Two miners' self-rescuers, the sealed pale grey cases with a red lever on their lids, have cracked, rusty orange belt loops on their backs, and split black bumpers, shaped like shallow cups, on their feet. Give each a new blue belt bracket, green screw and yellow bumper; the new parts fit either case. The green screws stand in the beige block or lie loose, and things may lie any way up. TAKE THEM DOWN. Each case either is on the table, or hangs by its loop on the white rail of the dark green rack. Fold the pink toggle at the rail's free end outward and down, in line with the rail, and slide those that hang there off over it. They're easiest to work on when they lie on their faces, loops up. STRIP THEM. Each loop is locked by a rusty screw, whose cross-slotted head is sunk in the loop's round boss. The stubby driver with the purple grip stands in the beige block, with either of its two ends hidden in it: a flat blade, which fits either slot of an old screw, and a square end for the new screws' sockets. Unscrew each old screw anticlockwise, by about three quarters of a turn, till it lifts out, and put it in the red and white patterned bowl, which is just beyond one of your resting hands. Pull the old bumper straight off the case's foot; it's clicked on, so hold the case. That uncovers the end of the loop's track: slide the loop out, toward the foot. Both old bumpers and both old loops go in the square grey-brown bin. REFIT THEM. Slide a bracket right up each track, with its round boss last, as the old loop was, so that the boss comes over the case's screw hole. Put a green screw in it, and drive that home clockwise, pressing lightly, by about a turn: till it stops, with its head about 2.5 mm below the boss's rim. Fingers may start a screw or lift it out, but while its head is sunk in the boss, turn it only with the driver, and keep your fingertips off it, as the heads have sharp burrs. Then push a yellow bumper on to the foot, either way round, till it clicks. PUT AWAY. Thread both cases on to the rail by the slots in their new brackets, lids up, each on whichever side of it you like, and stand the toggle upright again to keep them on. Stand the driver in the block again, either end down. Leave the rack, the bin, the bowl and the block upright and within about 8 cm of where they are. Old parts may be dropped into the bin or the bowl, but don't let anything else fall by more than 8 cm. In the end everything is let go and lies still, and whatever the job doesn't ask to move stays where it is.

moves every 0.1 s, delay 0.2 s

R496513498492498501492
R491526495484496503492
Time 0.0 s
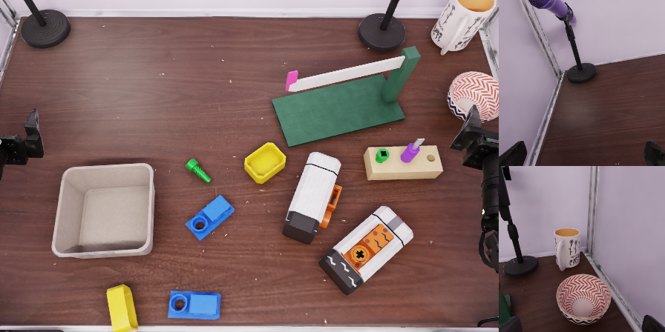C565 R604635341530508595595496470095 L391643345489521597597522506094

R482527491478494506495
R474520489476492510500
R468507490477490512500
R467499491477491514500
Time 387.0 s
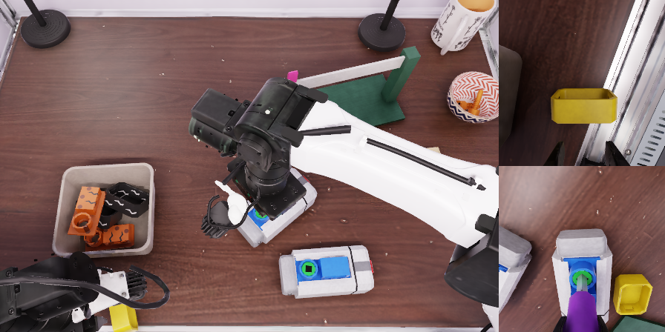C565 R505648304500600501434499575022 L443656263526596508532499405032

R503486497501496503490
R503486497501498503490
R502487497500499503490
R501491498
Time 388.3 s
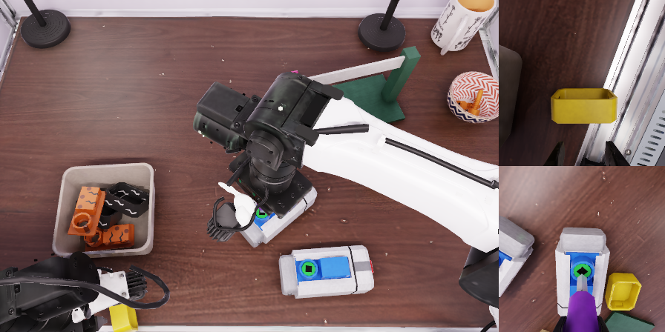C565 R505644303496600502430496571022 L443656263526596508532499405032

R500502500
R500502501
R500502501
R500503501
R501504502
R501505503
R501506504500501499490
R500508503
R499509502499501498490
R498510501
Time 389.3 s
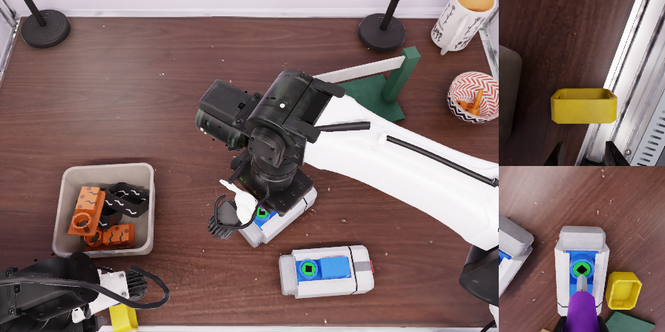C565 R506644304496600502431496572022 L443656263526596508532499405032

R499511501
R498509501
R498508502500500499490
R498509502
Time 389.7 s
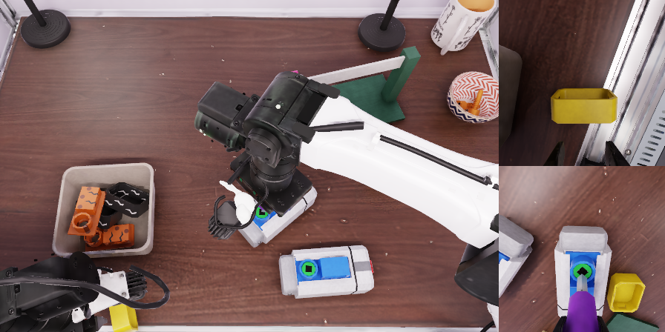C565 R506645304498600501431498572022 L443656263526596508532499405032

R498511502499500498490
R498513502
R498513502
R497510502499500498490
R497510502
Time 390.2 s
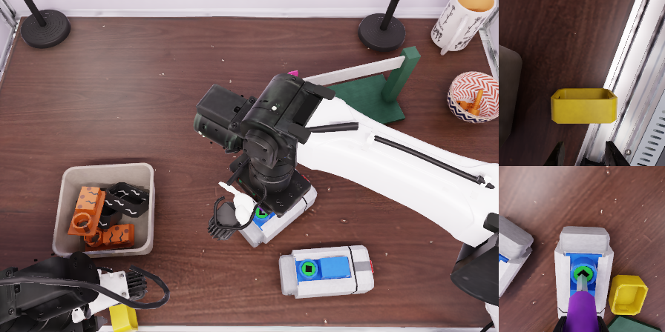C565 R506647304499600500431499572022 L443656263526596508532499405032

R497510502
R498510502
R498510502
R498510502
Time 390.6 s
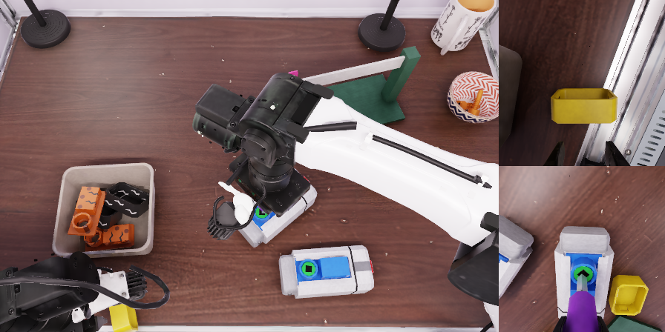C565 R506647304499600500431500572022 L443656263526596508532499405032

R498510501
R499509501
R499509501
R499509501
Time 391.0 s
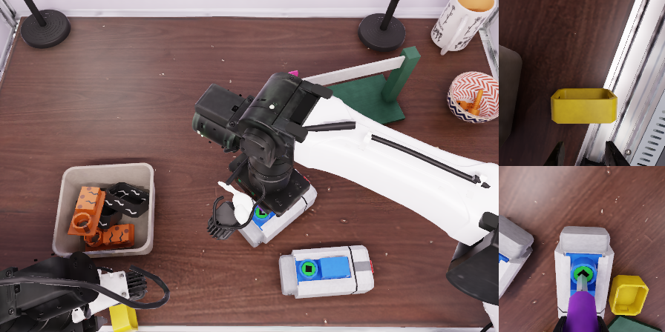C565 R505647304500600500431500572022 L443656263526596508532499405032

R499509501
R499509501
R499509501
R499509501
R500507500
R500505500500500500490
R500500499501499501490
R499495497502499502490
R500494497502499502490
R500492497502499502490
R500492497502499502490
R500492497502499502490
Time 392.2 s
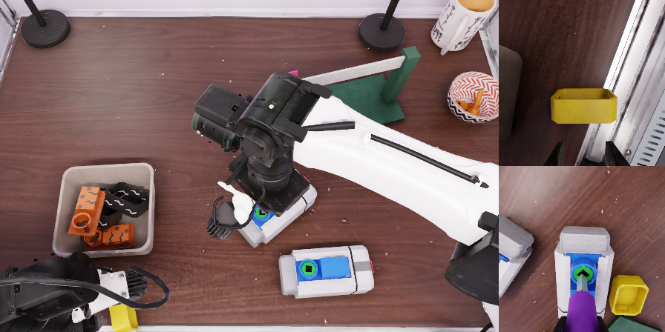C565 R505647304500600500431500572022 L443656263526596508532499405032

R500492497502499502490
R500492497502499502490
R500492497502499502490
R500492497502499502490
R500492498502499502490
R500492499
R501493500
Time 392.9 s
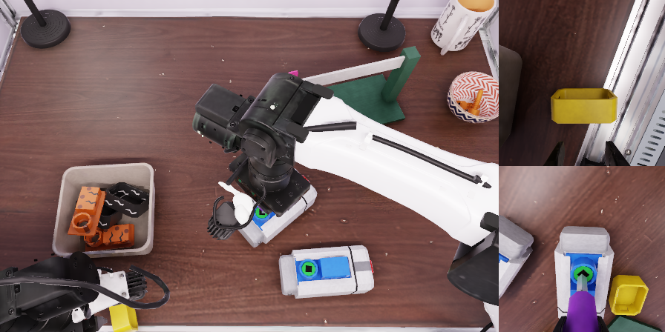C565 R506647304499600500431499572022 L443656263526596508532499405032

R501493499
R501493499
R500493500
R499496500
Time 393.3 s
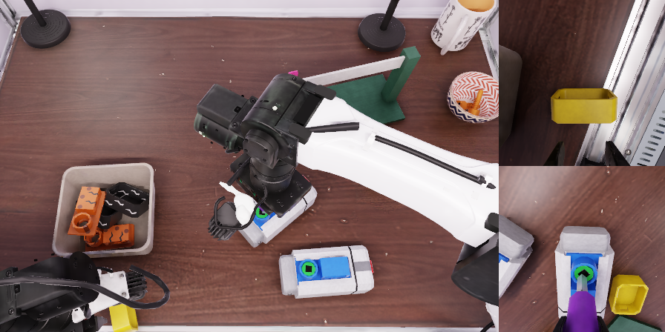C565 R506646304499600501431499572022 L443656263526596508532499405032

R499498500
hold
hold
R498499500
R498499500
R498499500
R498499500
R498499501
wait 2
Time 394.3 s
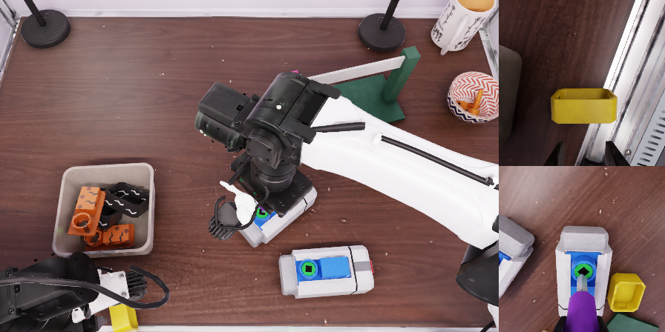C565 R505645304497600501430497572022 L443656263526596508532499405032

R501502500
R501502500
R501502500
R501503499
R500503499
R500504499
R500505498
R500506498
R500507498499500498490
R500509498
R501510498498500497490
R501511499498500497490
R501512499498500497490
R500514500498500497490
R500517500498500496490
R500518500497500496490
R500519500497500495490
R500517500497500496490
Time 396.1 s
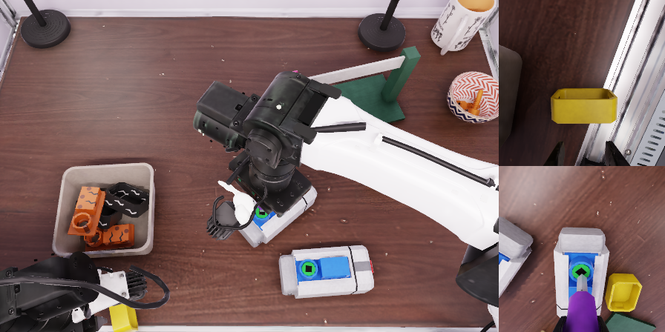C565 R505645304497600502430497572022 L443656263526596508532499405032

R500514500498500497490
R499510500
R499510501
R500510501
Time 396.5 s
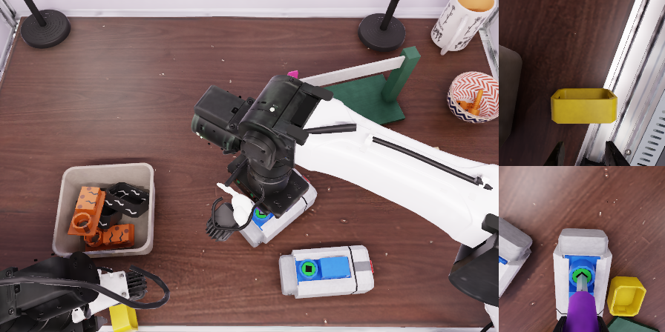C565 R505647304499600501430499572022 L443656263526596508532499405032

R500510500
R500509500
R500507500
R500505500
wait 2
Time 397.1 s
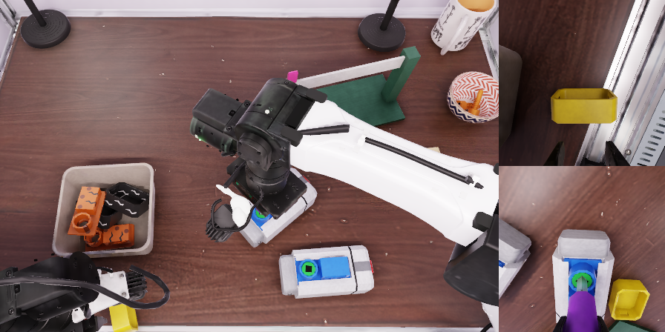C565 R505649304500600500430500572022 L443656263526596508532499405032

hold
R500500500500511500490
R500500500500522500490
R500500500500540500490
R500501500500554500490
